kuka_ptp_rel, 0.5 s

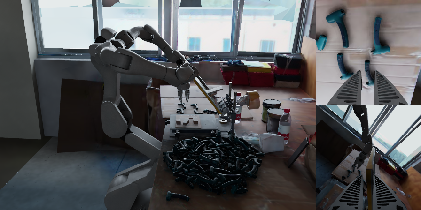R joints 32 -71 -133 -106 50 39 40, 207 -7 364, 5 96 -28, 79 14 60, 27. L joints -45 74 161 -113 -11 40 -49, 175 485 31, 8 21 -97, -99 -11 -10, 34. Base. Camera 200 -1748 809, -10 93 -34, 99 10 0

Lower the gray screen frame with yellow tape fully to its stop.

R: PTP_REL {A1 -4.40, A2 -7.61, A3 -0.68, A4 -7.17, A5 -22.51, A6 3.92, A7 -14.61}
R: GRIP(25.5)
L: PTP_REL {A1 -9.48, A2 2.79, A3 2.95, A4 -2.43, A5 4.44, A6 0.34, A7 -7.49}
L: GRIP(35.4)
